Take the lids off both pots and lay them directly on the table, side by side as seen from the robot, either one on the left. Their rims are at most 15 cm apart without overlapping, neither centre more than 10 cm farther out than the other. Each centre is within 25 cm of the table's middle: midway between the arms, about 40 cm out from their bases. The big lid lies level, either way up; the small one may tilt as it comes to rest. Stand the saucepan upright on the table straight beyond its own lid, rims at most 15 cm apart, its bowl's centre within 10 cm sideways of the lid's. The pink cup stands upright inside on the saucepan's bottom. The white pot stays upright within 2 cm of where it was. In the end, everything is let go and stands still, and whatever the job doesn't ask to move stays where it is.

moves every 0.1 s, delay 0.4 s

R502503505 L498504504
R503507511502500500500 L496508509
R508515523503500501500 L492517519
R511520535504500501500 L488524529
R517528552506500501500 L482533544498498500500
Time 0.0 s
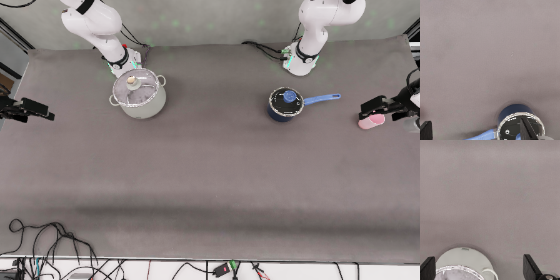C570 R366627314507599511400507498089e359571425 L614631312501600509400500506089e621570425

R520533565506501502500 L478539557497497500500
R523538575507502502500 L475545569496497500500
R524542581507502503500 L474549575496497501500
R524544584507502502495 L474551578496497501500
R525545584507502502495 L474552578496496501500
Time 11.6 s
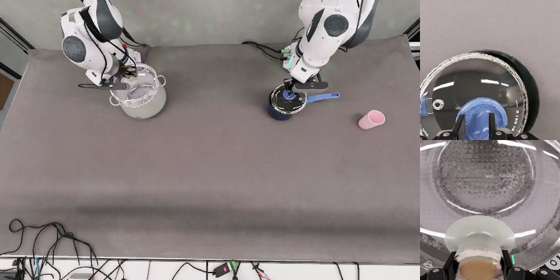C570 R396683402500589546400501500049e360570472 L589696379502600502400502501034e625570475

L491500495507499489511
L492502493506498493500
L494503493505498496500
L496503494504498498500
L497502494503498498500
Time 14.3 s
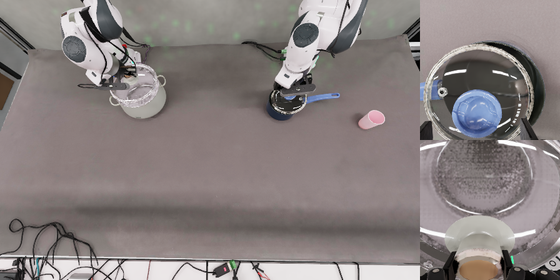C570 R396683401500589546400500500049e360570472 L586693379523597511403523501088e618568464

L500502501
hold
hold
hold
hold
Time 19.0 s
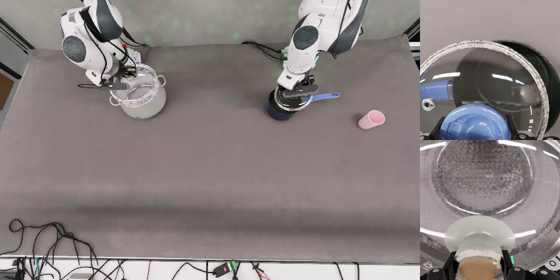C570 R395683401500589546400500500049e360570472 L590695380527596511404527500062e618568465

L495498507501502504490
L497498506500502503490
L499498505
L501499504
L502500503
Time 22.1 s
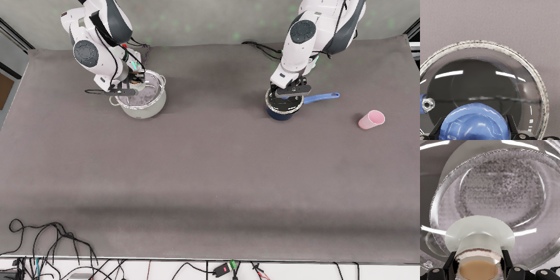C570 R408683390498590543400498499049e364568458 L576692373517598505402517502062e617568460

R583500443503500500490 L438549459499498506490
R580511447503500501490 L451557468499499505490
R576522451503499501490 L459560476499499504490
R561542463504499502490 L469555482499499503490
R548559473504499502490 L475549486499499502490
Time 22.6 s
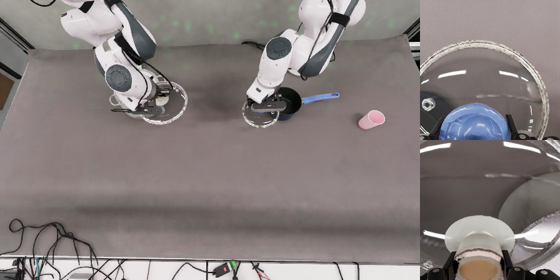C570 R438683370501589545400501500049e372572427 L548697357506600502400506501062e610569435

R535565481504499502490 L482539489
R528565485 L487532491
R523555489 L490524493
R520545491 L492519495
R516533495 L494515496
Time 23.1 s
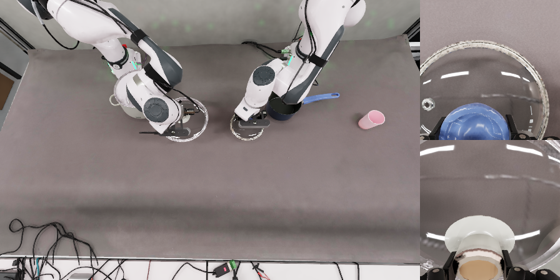C570 R460696354501588547400501500049e383587402 L537717350500600502400500501062e605577414

R513525497 L494514497
R510517499 L495510497
R508512501 L494507498
R507509502 L494505498
R506507502 L494504497
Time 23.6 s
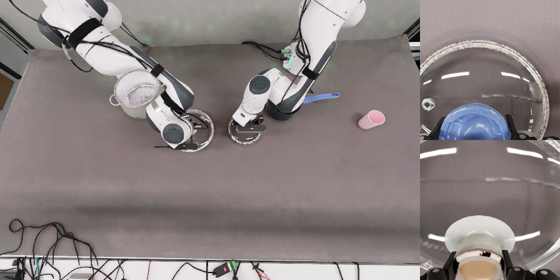C570 R465719350500587549400500500049e389601390 L535725349499600502400499501062e602581407

R506504502 L495504497498499499527
R506503502 L495504497498499499527
R506503502 L495504499499499500527
R506503502 L496503500500500500519
R506503502499499500530 L499504501500500500507
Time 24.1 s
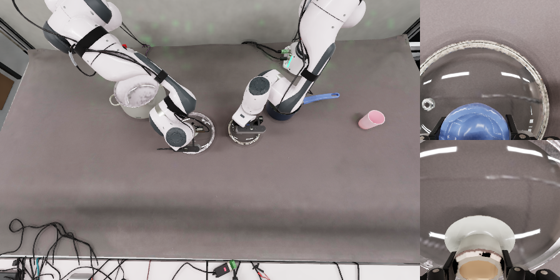C570 R466724350500587549400500501049e391604389 L535726348500600501400500501062e602582406

R505503502499499500530 L501504501
R504503503499500500530 L502503501
R502503502500500500522 L501502501
R499503501500500500510
R497502500
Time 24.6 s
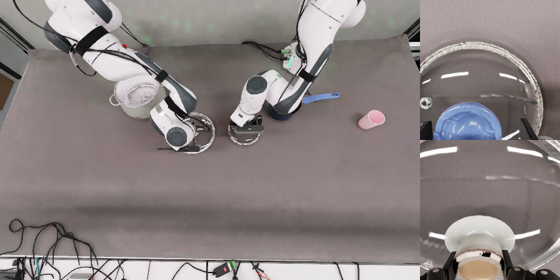C570 R467724350500587549400500500052e391604389 L534726348500600500400500500088e601583406

R497501500
R498500500
hold
hold
hold
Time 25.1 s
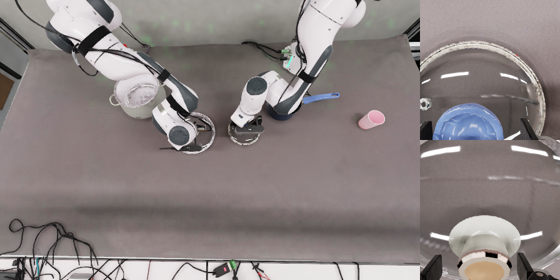C570 R468725350500588548400500500078e392604389 L534727348500600500400500500088e601583405

hold
hold
hold
hold
R499499502
R500499502
R500499502
R499499502
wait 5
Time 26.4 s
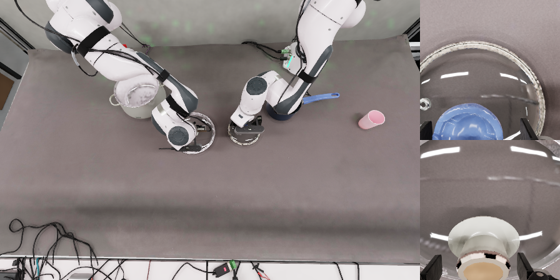C570 R468725350500588548400500500078e392604389 L534727348500600500400500500088e601583405

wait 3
R499492500 L501493500
R499486500 L501487500
R499471500 L501473500
R498458501 L502460501
R491440501 L510444504
R485427500 L517432507
R473423495 L541441513503509500491
R465424492503502501500 L562454520503517501491
R460435491503502500507 L581476527503522501484
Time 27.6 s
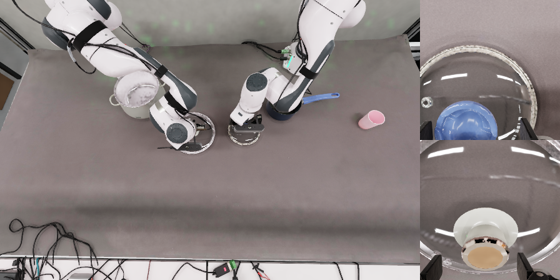C570 R468716349500589546400501499078e390600392 L532720347500600498400500500088e603580411

R459445491504502499507 L591492530502524501492
R464457493504502498508 L593499532502524502485
R468464495504502498500 L589501530501523503492
R476470497504501498500 L583500528500522503486
R481474499504501498500 L577499525499521503493
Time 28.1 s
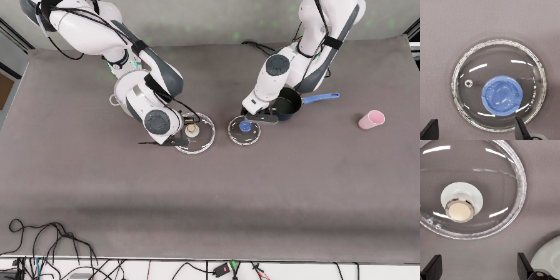C570 R456692344498589545400498499082e384590398 L547704350499600500401499516075e609571426

R488479501504501498500 L568498523499520504489
R493483502504501498500 L561497521499518504495
R498487503504501498500 L552497518499516504491
R502491504504501498500 L546497515499514504500
R504492504504501498500 L536497513499511503494
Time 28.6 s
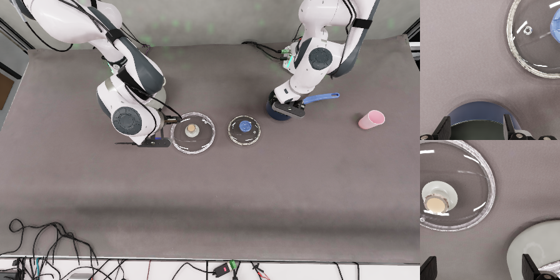C570 R444681340498589545400498499087e378585401 L579705359499600504410497543057e615567444

R504493504504501497500 L530497511500510503500
R504493504504501497500 L522497508500507503500
R504493504504501497500 L517497507500506503500
R503494502503501498500 L511497505500504502500
R503495500 L507497504500503502500
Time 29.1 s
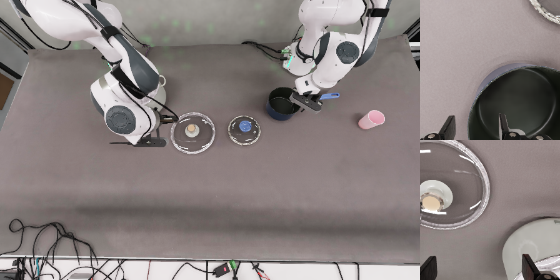C570 R441679339498589545400498499087e377584402 L598706365497600504420495559047e619566454

R503496499 L505496503
R503498500 L504496502
R503500500 L504496502
R502502500 L504496502
R501502500 L503496502
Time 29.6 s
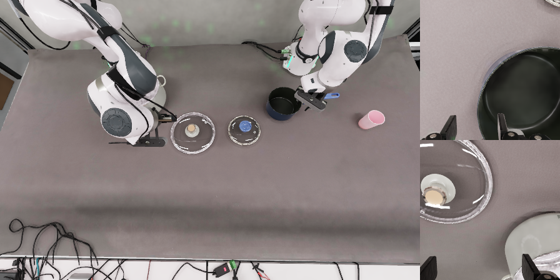C570 R442677340501588548400500501087e377584402 L602706366497600504423495563046e620567456

R500502499 L502497503
R500502499 L500498503
R500502499 L499499502
L498500501
hold
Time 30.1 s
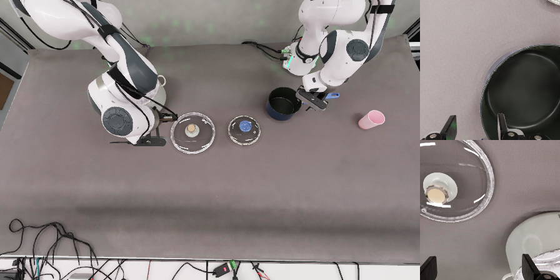C570 R443677341500588548400500500087e377584402 L603705366496600504424494565046e620567457

hold
hold
hold
hold
hold
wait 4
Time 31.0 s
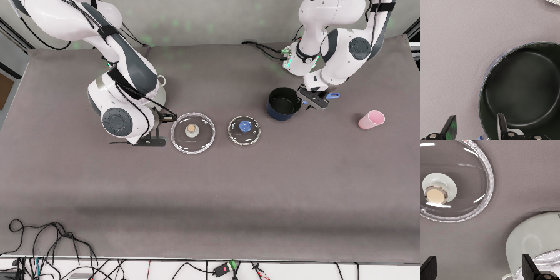C570 R442677340500588548400500500087e377585402 L603705367495600504424494564046e621567458

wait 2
L499503499
L499505500
L499514500
L499522501
L498534500
L498543500
L497545499
L496544499
L496534498
L496525497
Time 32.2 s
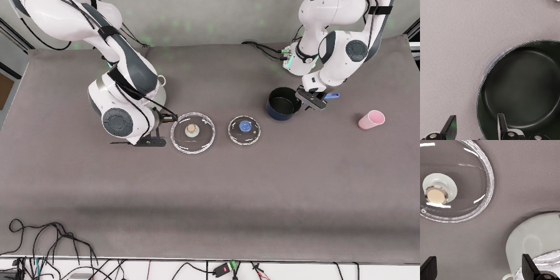C570 R443677340501588548400500500087e377585402 L603709368495600504424494564046e620567455

L497515497
L497507495
L497504494
L497503494
L497503494
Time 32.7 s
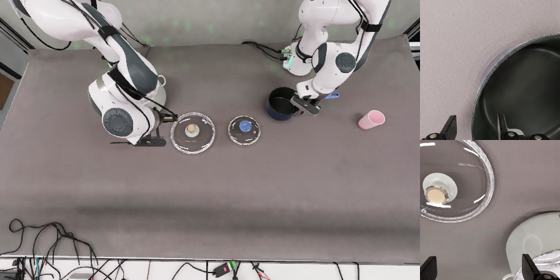C570 R443677340501588548400500500087e377585402 L603721369495600505424493564046e619567442

L497503494
L497503496499500500460
L498503497500500500460
L499503498500500500460
L500502498500499500472
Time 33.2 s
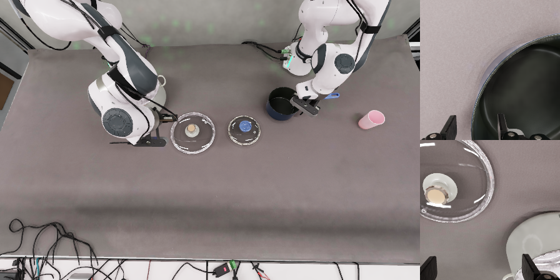C570 R443677340501588548400500501087e377585402 L603721368495600505424493564046e619567441

L500501499500499500487
L500500500500499500495
hold
hold
hold
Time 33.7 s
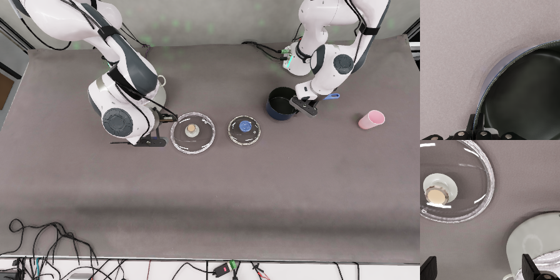C570 R443677340501588548400500501087e377585402 L602722367495600504424494565005e619567439

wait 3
L501498501
L501497501
L500490501
L500483501
L500476501
L500469500
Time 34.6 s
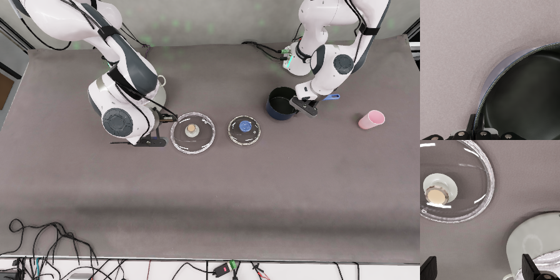C570 R443677340501588548400500501087e377585402 L602722367495600504423494564004e619567439

L501467499
L501468500
L502472501
L502477503
L502480503
L502482503
L502482504
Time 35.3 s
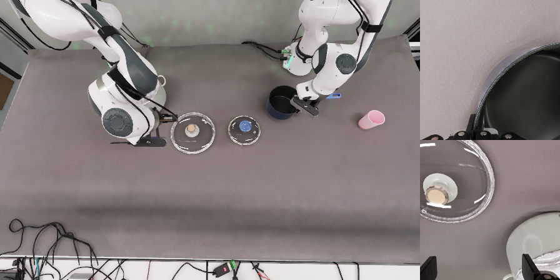C570 R443677340501588548400500501087e377585402 L602719367495600505423493564004e619567442

L502482502
L502483499497501500496
L502486497496501500496
L502491497497501500496
L501495498
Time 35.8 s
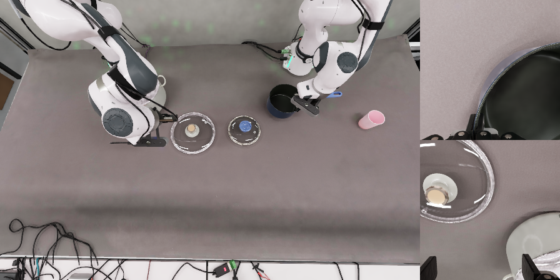C570 R443677340501588548400500501087e377585402 L602717368495600507423492564004e619567445

L501499498
L500501498
L500502498
L500503498
L497500492
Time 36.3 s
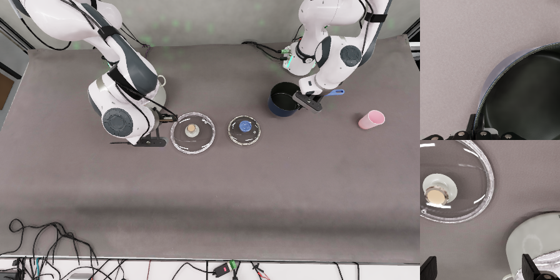C570 R443677340501588548400500501087e377585402 L602713368495600504423494564004e620566451

L494497487
L486490474
L478484462
L468477445
L461475433
L454477422
L450481416503499499496
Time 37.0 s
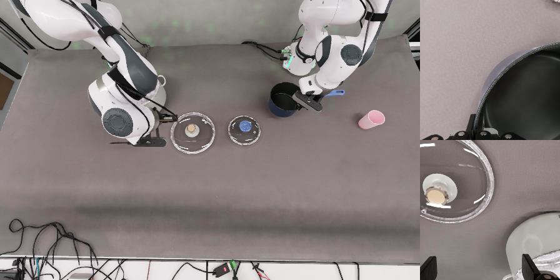C570 R443677340501588548400500501087e377585402 L601711366494600503424494564004e620566450

L448492411504498499496
L447502409504498499496
L446511407504498499496
L445517406504499500496
L444522406504499500496
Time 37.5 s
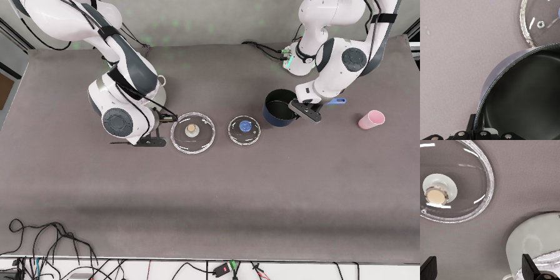C570 R443677340501588548400500501087e377585402 L588697345495600501425495565004e618567441

L444526405503499500496
L447533409503498500496
L450540413503498500496
L456546422503498500496
L462550428502498500496
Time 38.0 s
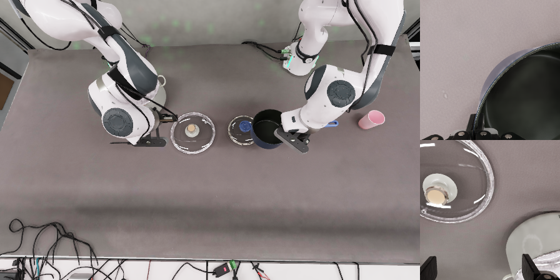C570 R443677340501588548400500501087e377585402 L571695316495600502425495566004e613575415

L469551440502497499496
L475551449501497499496
L482548463501497499496
L488545472
L494539482
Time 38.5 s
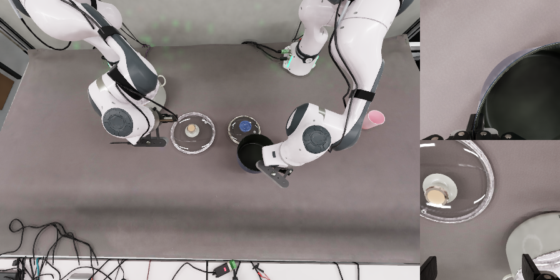C570 R443677340501588548400500501087e377585402 L555703290495600503425494566004e606594392

L498534487
L500530491
L500527492
L500523492
L499521492
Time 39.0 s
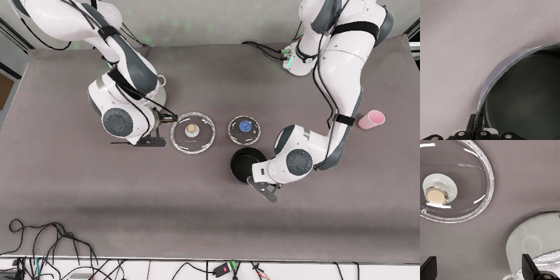C570 R443677340501588548400500501087e377585402 L549716281495600503425494566004e600608382

L499519492
L498518492
L498518492500498501536
L499518492500498501536
L499517492500498501535
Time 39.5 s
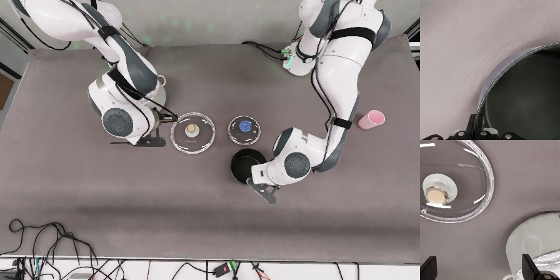C570 R443677340501588548400500501087e377585402 L550718281496600504425494566004e600611381

L499518495501498500522
L500517498501499500509
L500513500
L499506501
hold
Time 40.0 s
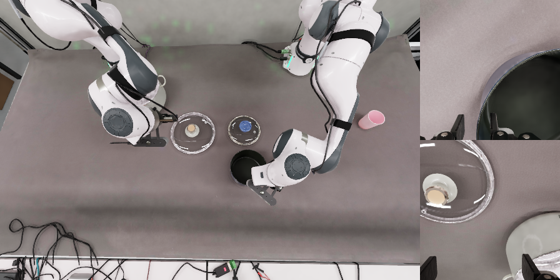C570 R443677340501588548400500501087e377585402 L549719279496600503424494565035e600612380

L501495500
L501494501
L502496502
L502497503
L502497504
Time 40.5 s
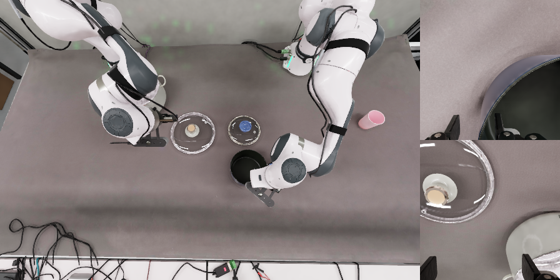C570 R443677340501588548400500501087e377585402 L549724278496600504423494564040e599616378

L501497504
L501498504
L502498504
L502499504
L502500504
L502500504
L502500503
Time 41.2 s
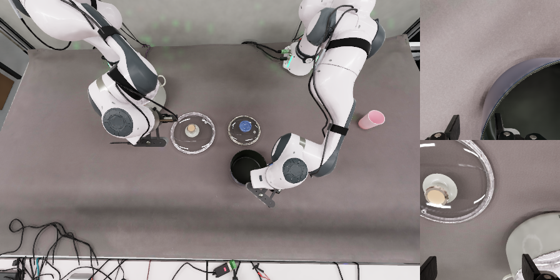C570 R443677340501588548400500501087e377585402 L549723278495600504423494564040e600616378

hold
hold
hold
L500501498
L500501498
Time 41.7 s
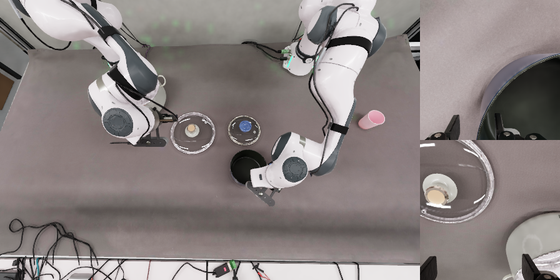C570 R443677340501588548400500501087e377585402 L549723279495600505424494564040e600615379

L500501498
L500501498
L500494498
L499487499
L499470499
L499455500
L512441508501499500500
L524432516502497500500
L548448529503494501500
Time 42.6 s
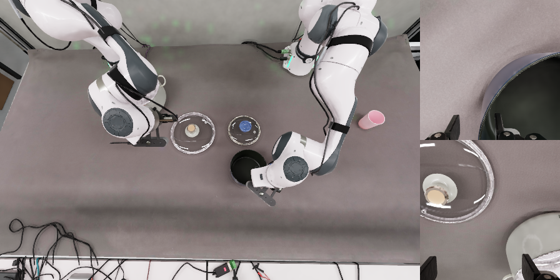C570 R443677340501588548400500501087e377585402 L549721279495600504423494564040e600613379

L566467542503491502500
L578486552504489502500
L582498556503488503500
L581502557502489504500
L579501556502489504500
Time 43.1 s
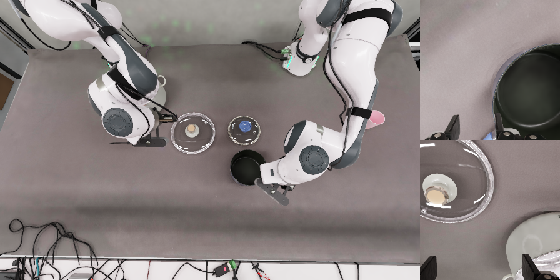C570 R443677340501588548400500501087e377585402 L557702279497600501422497562040e604602385

L577499554501490504500
L575497552500490504500
L573496549500490504500
L573496548500490504500
L573497546499490504500
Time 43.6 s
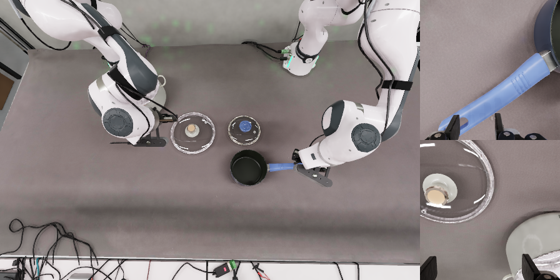C570 R443677340501588548400500501087e377585402 L590702295496600504413495549040e617585399

L572497544499490504500
L572498542498490504500
L572498541498490504500
L572498539498490504500
L572498538498490503500
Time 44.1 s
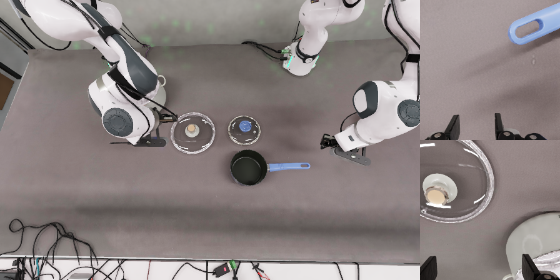C570 R443677340501588548400500501087e377585402 L622703313495600504407493536040e625575413

L572497537498490503500
L571497535498490503500
L570497533498491504500
L569498531497491504500
L564498527497492503500
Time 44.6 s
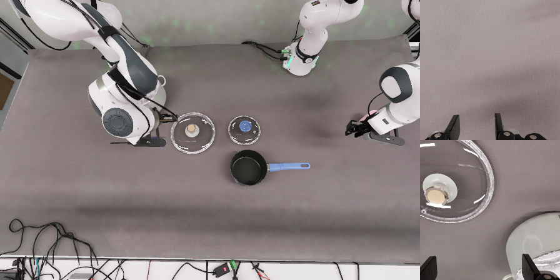C570 R443677340501588548400500501087e377585402 L653705330493600504403492522040e630571422

L559498524497492503500
L551498518498493502500
L545499514498494503500
L537499508498496502500
L532500503498497503500
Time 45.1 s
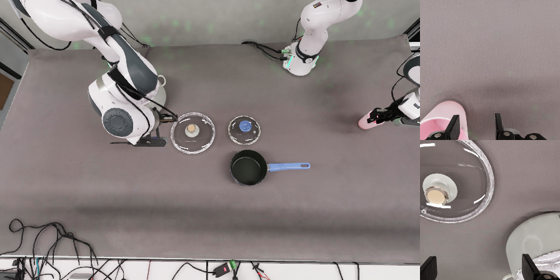C570 R443677340501588548400500501087e377585402 L682706346491600503401491509040e635571427

L525500498498498502500
L520500493499499502500
L514500489
L511501486
L508501486
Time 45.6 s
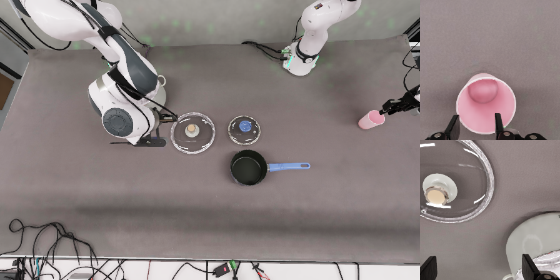C570 R443677340501588548400500501087e377585402 L697706356491600501400491501040e638571429

L508502486
L508501486
L508501486
L507501488
L506500490
L504499494
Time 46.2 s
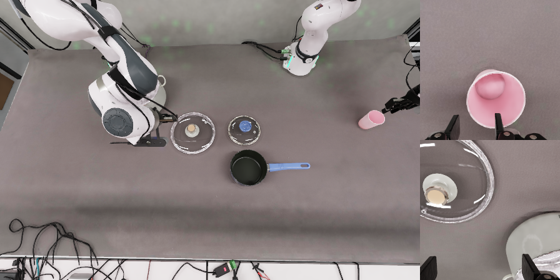C570 R443677340501588548400500501087e377585402 L699705357491600501400491499040e639571429

L502497497
L500497500
L499497502
L498497502
L498498502
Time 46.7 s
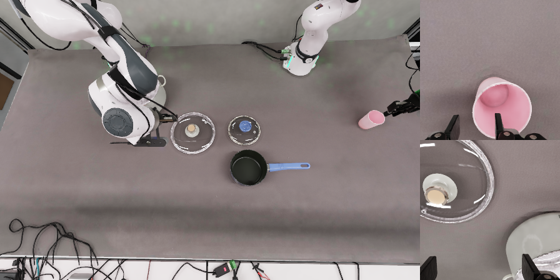C570 R443677340501588548400500501087e377585402 L701707353489599501401489500040e641572425

L497498502
L497498502
L497498502
L497498502
L497498502
L497498502
L497498502
L497498502
L498499502
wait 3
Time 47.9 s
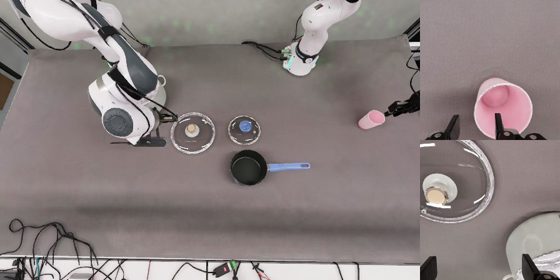C570 R443677340501588548400500501087e377585402 L701706353489599501401489500040e641572425

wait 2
L502502499
L502504499
L503513500
L504521501
L504532501
L504542500
L504545498
L504545497
